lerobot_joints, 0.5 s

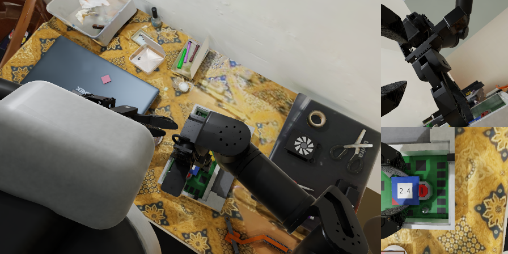R joints -60 -31 91 -107 37 -24 81, 285 -29 20, -2 0 -100, -22 98 1, 52. L joints -17 61 -74 -105 -85 18 51, 293 43 173, 30 -92 25, 62 -1 -79, 67. Camera 110 -155 977, 26 19 -95, 60 -80 0
{"right_j1.pos": -60.2, "right_j2.pos": -30.8, "right_j3.pos": 90.7, "right_j4.pos": -106.6, "right_j5.pos": 36.5, "right_j6.pos": -23.9, "right_j7.pos": 81.2, "right_grip.pos": 57, "left_j1.pos": -16.9, "left_j2.pos": 61.1, "left_j3.pos": -73.7, "left_j4.pos": -105.1, "left_j5.pos": -84.7, "left_j6.pos": 18.3, "left_j7.pos": 51.0, "left_grip.pos": 73}

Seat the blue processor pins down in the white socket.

{"right_j1.pos": -62.0, "right_j2.pos": -32.9, "right_j3.pos": 88.6, "right_j4.pos": -111.6, "right_j5.pos": 32.7, "right_j6.pos": -22.5, "right_j7.pos": 85.2, "right_grip.pos": 67, "left_j1.pos": -16.9, "left_j2.pos": 61.1, "left_j3.pos": -73.7, "left_j4.pos": -105.1, "left_j5.pos": -84.7, "left_j6.pos": 18.3, "left_j7.pos": 51.0, "left_grip.pos": 74}
